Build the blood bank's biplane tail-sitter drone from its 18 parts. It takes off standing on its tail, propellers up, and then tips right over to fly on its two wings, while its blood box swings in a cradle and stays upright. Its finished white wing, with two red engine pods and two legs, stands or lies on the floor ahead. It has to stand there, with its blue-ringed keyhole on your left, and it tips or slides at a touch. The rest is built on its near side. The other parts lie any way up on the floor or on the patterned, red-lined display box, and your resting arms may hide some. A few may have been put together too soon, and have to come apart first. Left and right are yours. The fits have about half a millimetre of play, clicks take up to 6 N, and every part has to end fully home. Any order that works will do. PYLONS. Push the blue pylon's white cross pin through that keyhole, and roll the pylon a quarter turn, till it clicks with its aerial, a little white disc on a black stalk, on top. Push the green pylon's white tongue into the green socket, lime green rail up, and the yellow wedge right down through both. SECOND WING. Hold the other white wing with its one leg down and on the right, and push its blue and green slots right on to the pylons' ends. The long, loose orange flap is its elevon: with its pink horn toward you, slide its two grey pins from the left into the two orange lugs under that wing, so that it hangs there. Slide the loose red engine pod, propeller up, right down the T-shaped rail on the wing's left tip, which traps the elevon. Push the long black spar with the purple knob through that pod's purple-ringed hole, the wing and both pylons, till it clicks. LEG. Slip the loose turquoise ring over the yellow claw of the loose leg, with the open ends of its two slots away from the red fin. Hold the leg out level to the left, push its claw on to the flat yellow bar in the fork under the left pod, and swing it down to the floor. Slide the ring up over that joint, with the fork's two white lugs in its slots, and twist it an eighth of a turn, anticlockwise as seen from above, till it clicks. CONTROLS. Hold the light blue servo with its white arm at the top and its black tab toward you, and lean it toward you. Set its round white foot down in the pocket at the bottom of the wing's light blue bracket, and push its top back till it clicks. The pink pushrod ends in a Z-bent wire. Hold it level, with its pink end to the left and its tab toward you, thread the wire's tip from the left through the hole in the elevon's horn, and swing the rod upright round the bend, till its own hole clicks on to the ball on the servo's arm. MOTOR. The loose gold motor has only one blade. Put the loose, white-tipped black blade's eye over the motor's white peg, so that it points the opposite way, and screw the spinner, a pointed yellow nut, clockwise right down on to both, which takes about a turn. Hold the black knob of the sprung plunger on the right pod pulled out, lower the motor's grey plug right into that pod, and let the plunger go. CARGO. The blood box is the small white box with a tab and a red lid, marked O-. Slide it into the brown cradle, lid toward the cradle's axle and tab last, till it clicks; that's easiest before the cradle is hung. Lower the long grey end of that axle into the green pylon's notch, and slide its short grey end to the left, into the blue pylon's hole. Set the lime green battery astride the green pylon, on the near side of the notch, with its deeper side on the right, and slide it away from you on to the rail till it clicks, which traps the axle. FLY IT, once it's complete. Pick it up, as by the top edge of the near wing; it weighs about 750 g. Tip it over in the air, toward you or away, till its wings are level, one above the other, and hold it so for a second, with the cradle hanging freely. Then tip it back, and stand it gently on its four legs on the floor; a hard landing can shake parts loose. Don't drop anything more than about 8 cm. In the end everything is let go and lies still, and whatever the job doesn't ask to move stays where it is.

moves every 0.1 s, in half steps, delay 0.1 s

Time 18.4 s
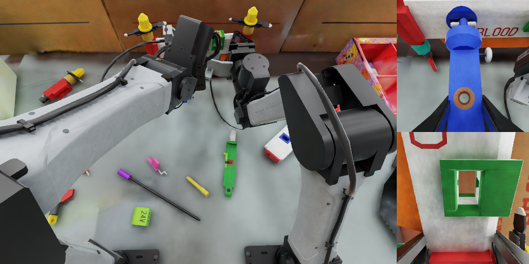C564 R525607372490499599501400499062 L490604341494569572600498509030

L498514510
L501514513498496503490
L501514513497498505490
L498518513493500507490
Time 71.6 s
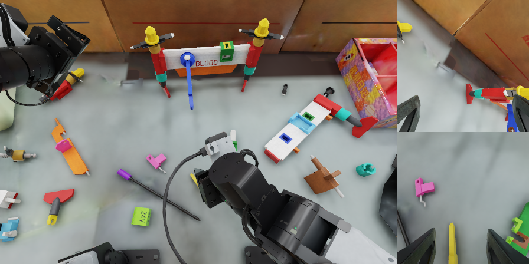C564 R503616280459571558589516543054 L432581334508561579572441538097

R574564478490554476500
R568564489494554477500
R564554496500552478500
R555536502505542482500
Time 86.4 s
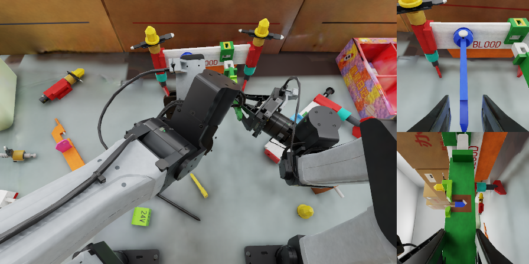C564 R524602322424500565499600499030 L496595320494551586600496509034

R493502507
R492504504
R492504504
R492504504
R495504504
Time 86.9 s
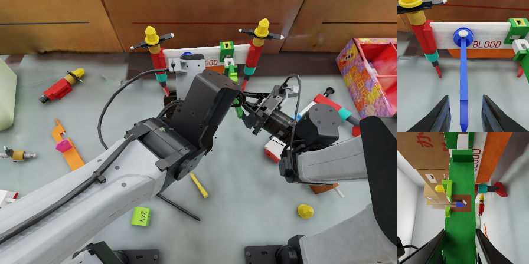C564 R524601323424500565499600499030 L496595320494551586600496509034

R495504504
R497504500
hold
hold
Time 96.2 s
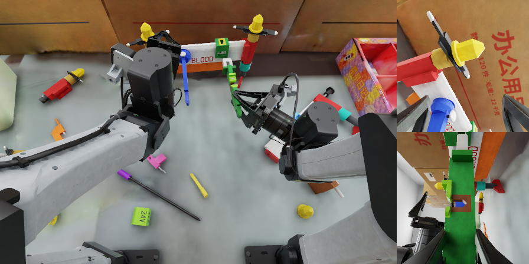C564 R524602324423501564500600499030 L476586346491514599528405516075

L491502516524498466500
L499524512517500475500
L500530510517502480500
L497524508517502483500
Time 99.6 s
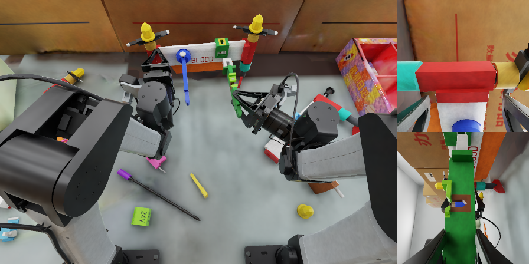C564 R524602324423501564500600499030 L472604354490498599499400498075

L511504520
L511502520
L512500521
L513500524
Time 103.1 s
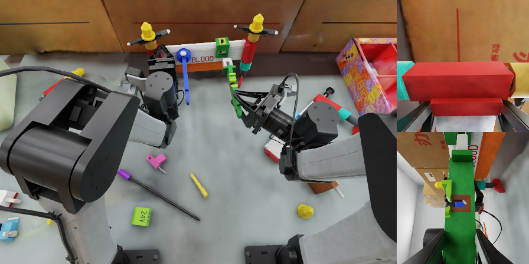C564 R524602324423501564500600499030 L474605360489499599499400499062

hold
hold
hold
hold
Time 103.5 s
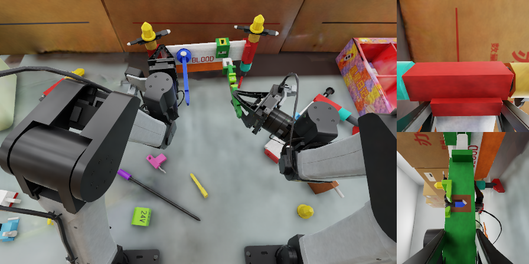C564 R524602324423501564500600499030 L474604360489498599500400498062

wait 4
L497500500500500497524
L497500500500500497524
L497500500500500497521
L493502500
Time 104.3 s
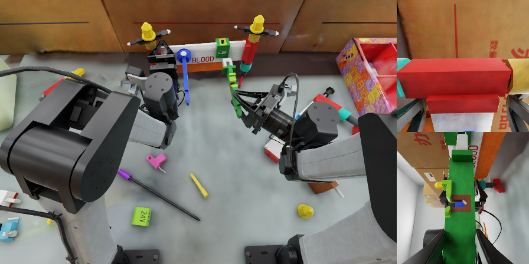C564 R524602324423501564500600499030 L475604360492498600499400497084

L493504500
L493504500
L493504500
L496504499
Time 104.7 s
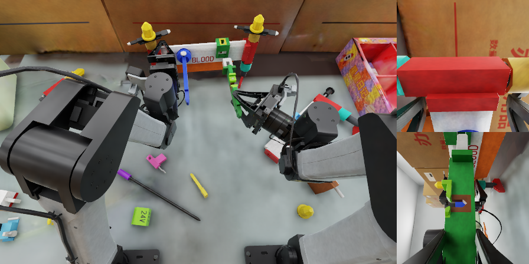C564 R524602324423501564500600499030 L476604360492497600498400497084

L496504499
L497504500
hold
hold
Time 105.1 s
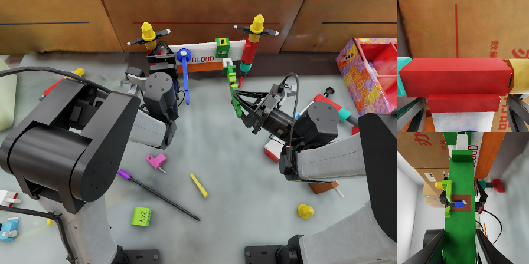C564 R524602324423501564500600499030 L475604360491498600498400498084

hold
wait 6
R496500499 L502498487
R490502498500500503490 L506498475
R488504496 L506498453
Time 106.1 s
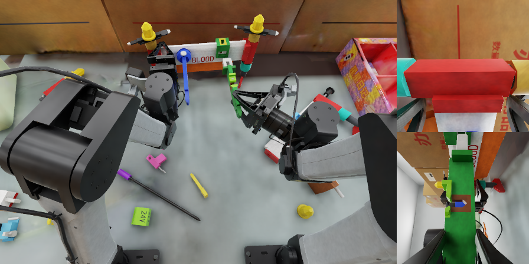C564 R524602324423500564500600499030 L475606359491500600499400500084

R486504495502502504490 L508484440
R491504499502504504490 L505456437508500499500
R492502501502506504490 L498434443509498497500
R494502513500506503490 L492420441509498497500
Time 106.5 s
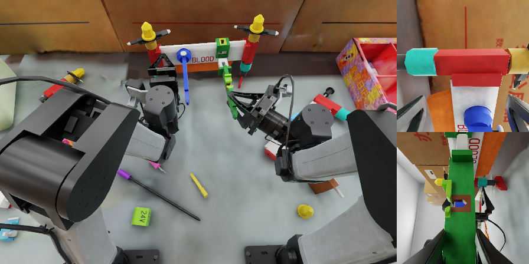C564 R521602323422499563499600501030 L476606350491502600500400502084

R497500522 L489426436506498499500
R501500523 L491458450
R503498519 L497480456494500508500
R503500509 L501494457488502514500
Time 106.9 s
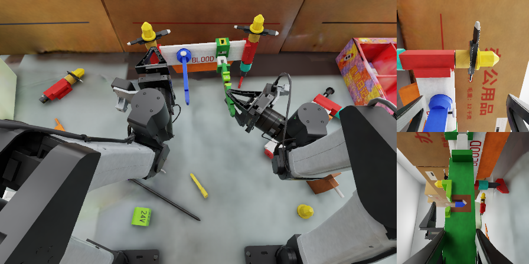C564 R520602325423498564498600502030 L474592341490496599497400496084

R503504507 L511504466482502526500
R501504506 L518504481480504532500
R501504506 L526514494477504540460
R500504503 L527520499475504543460
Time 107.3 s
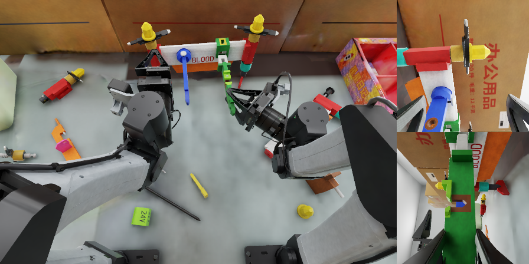C564 R521602326424497565498600502030 L475591336492501600506400502074

L528508498476506544469
L525502496478506546488
L523500494480506547495
L523502492480508547500
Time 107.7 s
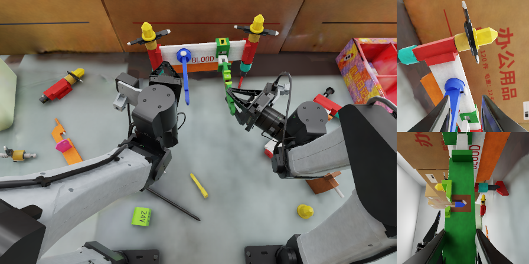C564 R521602326424498565498600501030 L480592335494511599525404512034

L521504490478508548500
L521500488478510548500
L520496485477510550500
L521496480478512553500
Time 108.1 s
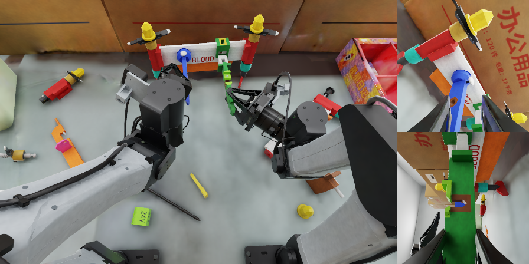C564 R521602326424498565498600500030 L483593334495520598545413520034

L519498477477512554500
L516500474477514554500
L511500474478514553500
L508496474481514552500
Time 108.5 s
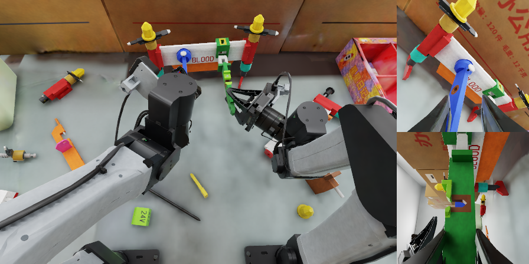C564 R521602326424498565498600500030 L487592331497527596563426523034

L508496474481514552500
L508496474482514551500
L509502480481516552500
L510510485481516552500
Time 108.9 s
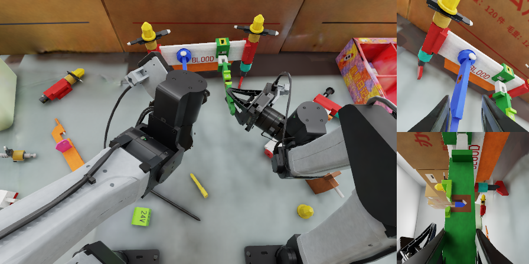C564 R521602326424498565498600500030 L489592326497536593581447524034

L510514490481518552500
L510516492482518551500
L508518496486514541500
L509520494486514541500
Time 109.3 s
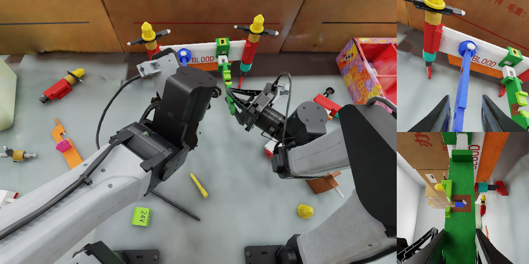C564 R521602326424498565498600500030 L491593325496543590592467519034

L509518494486514541500
L509512497488512535500
L508508499490512532500
L507510497491512530500
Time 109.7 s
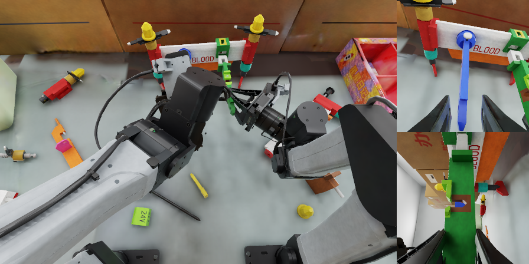C564 R521602326424498565498600500030 L493595323495548588598483514034

L504508498493508524500
L504506501496504517500
L503502502498502510500
L502500504499500509500
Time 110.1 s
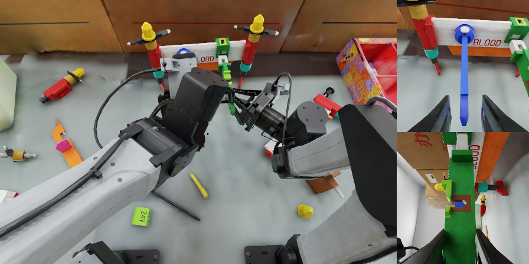C564 R521602326424498565498600500030 L493597323494551586599492511034

L502498504500500507500
L504496505
L502498504
hold
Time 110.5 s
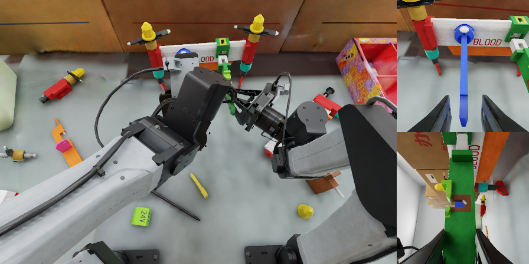C564 R521602326424498565498600500030 L493596323493551586599495511034

hold
hold
hold
hold
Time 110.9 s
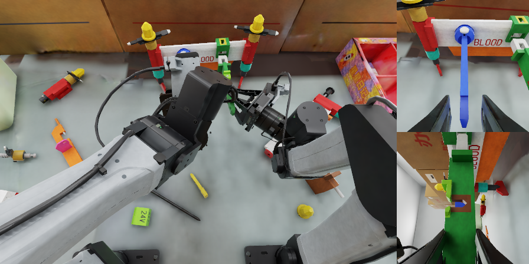C564 R521602326424498565498600500030 L493596323493551586599496511034

L497508515
L491516530
L492522543
L493520549502502494500
L500512549506504492500
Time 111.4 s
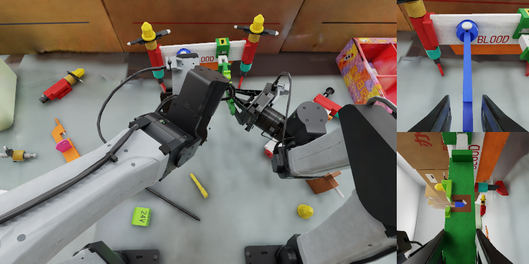C564 R521602326424498565498600500030 L492601326490552585599499512034

L506504543506506492500
L507500539506506492500
L507494529506504492500
L504496525506504492500
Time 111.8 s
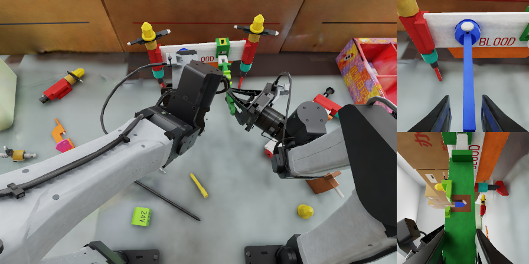C564 R521602326424498565498600500030 L491603332491552585599499511034

L504498522505502493500
L503502524505502493500
L502502526505502493500
L500502524505502493500
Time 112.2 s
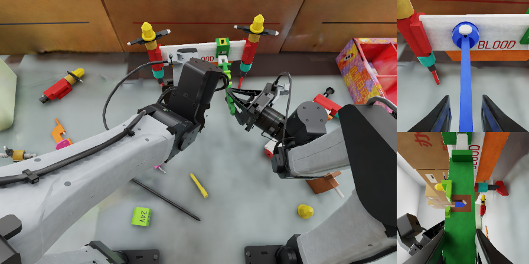C564 R521602326424498565498600500030 L492604334492552585599498511034

L500498522505502493500
L500496517505502493475
L501492513505502493475
L502492511503502495488
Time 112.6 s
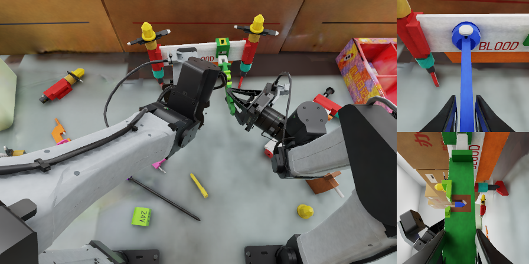C564 R521602326424498565498600500030 L492605336492552585599498510016

L500494510503502495500
L500494510503502495500
L501494508503502495500
L501494508503502495489
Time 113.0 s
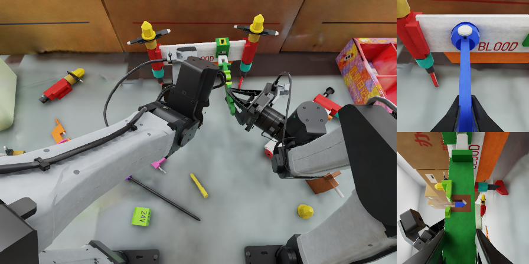C564 R521602326424498565498600500030 L492605336493552585599497510010

L503494507502500497489
L502494504502500497491
L503494502502500497491
L503494502502500497491
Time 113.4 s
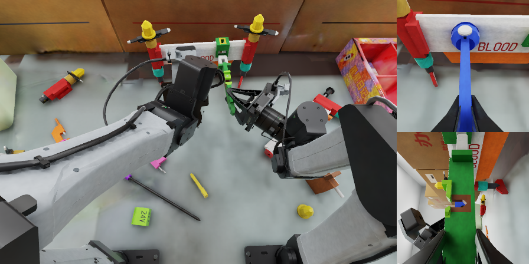C564 R521602326424498565498600500030 L492605337494551586599496509009

L503494502
L503494502
L502494501
L502494501
L502494501
L502494501
L502494501
L502494501
L500494500
L500494500
L500496500
L500496500
L500496500
R502498501 L500496500
R503496502500504497490 L500496500
R504496505 L500496500
R503494507 L499496502
R503490507 L499496502
R501486506
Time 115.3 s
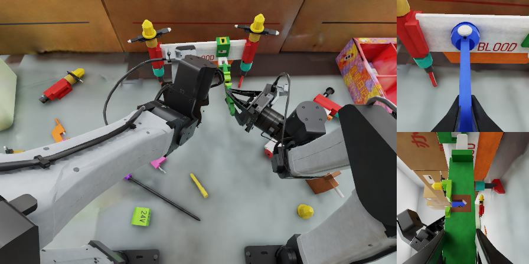C564 R521604327424500565498600498030 L492605337495551586599495509009

R501484506
R501482506
R504482505
R504482505
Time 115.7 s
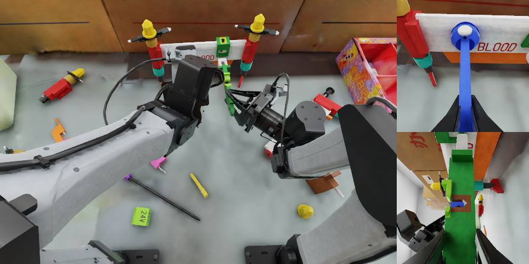C564 R521604327424500566499600498030 L492605337495551586599495509009

R504484505
R502490504
R500496503
hold
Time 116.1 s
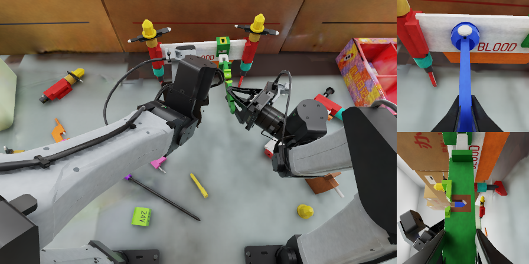C564 R521602327425499566499600500030 L492605337495551586599495509009

hold
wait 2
R500498503
R501498506
R501498508
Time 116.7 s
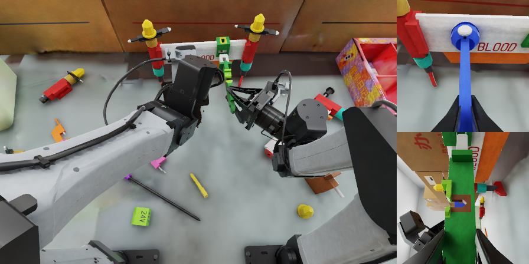C564 R521602328425499566499600500030 L492605337495551586599495509009

R501500508
R501502508
R501504506
R500508503
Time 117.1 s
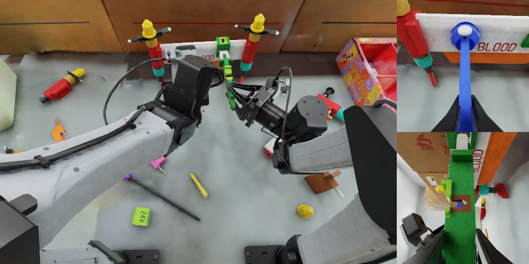C564 R521601329425498566499600501030 L492605337495551586599495509009

R500508503
R500508503
R501508506
R502508504
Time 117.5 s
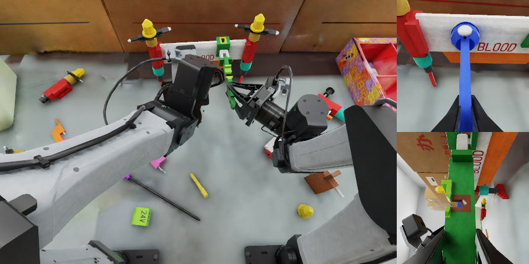C564 R521600329425498566499600501030 L492605337495551586599495509009

R504508505497498500490
R504510505496498502490
R501510506494498505490
R497514505494500505490
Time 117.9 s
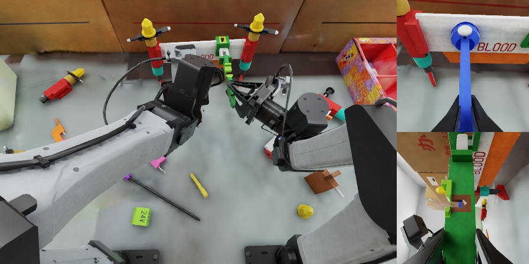C564 R521600330425498566499600502030 L492605337494551586599495510009

R494516505495502504490
R498516506497502500490
R499516509498502499490
R503516509498500496490 L504502498
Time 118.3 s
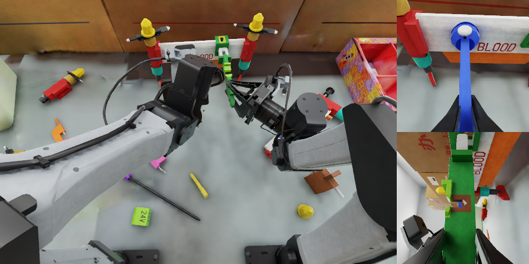C564 R521600330425497566498600502030 L491605337493550586599496510009

R505516511 L504502498
R506514512495500497490 L504502498
R505514511493500500490 L502504497
R500514510492502501490 L504504498
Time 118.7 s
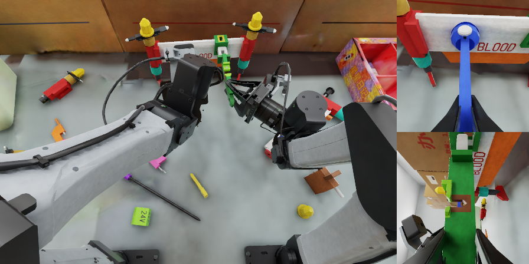C564 R520600331424498565500600503030 L491604338493550586599495511009

R498514510491504506490 L505504496
R501514513492504504490 L505504496
R506514516495504504490 L505504496
R506516516495504504490 L505502496
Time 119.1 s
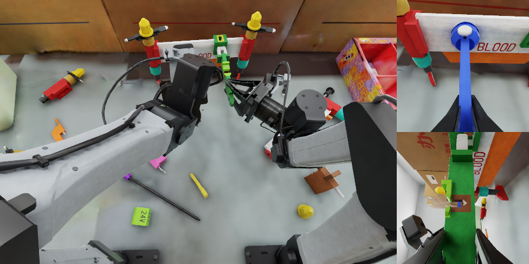C564 R520600331424498565500600503030 L490604338493550586599495511009

R507516515495504504490 L504504498
R508514513493506503490 L505504496
R508514513493506503490 L505504496
R508514513493506503490 L505504496
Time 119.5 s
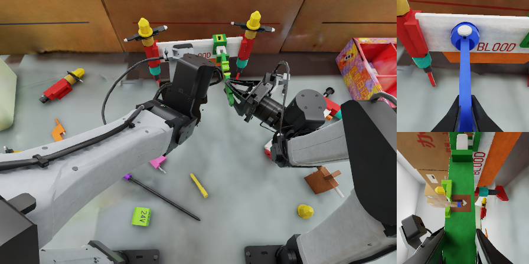C564 R520600331423497564500600504030 L490604338492550586599495512009

R506514512493506503490 L505504496
R506512512493506503490 L505502496
R506512509492506501490 L505502496
R508510510492506501490 L507504497
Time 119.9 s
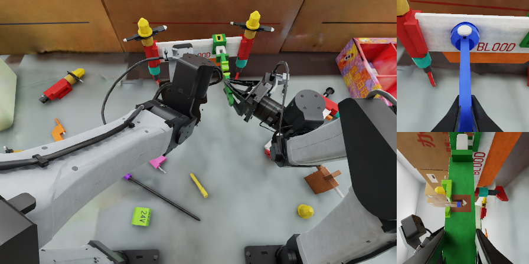C564 R519600332423497564500600504030 L490604338492550586599495512009

R506510509492506501490 L507504497
R506512509492506501490 L507504497
R504512508492506501490 L507504497
R506512509492506501490 L508504496
R507512507492506501490 L508504496
R507510507493506503490 L507504497
R506512509494506501490 L508504496
R504512508494506501490 L508504496
R507510507493506500490 L507504497
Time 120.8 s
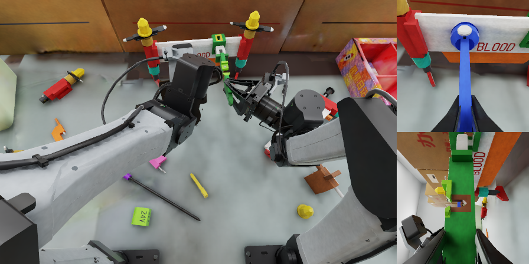C564 R519600332423497564499600504030 L490604338492550586599495512009

R507510507493506500490 L507504497
R507510507493506500490 L508504496
R504510501494504501490 L508504496
R505510493495502504490 L507504497
R505510489497500505490 L508504496
R506514485495500504490 L507504497
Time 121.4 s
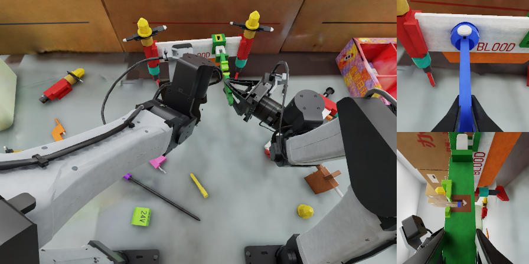C564 R519600332423496564498600504030 L490604338492550586599495512009

R507518480495500504490 L507504497
R509520477492500504490 L507504497
R508516479495500504490 L505502496
R504510481
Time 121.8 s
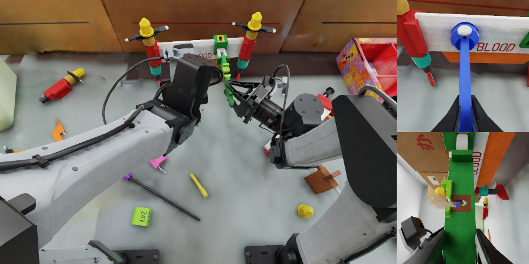C564 R520602332424496565496600502030 L491604338494550586599495510009

R497508476498494499490 L490504500
R494508474498492499490 L484504501500494503491
R492508473498490499490 L484504501500494503491
R492508473498490499490 L484502501500494503491
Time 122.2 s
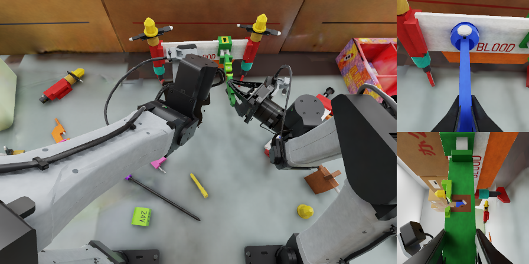C564 R522602332426495567495600502030 L493604337496551586600494508009

R493508475498490499490 L484504501500494503491
R494508481498492499490 L486504502
R493506485498492499490 L487504501
R494504491498494499490 L489502502
